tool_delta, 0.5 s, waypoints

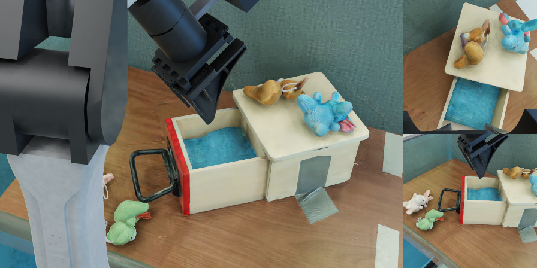R -6 518 594, 47 86 18, 54 -12 -83, 48. Camera 652, 0 69 72, 100 0 0

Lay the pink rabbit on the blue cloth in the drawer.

R367482452514474459499
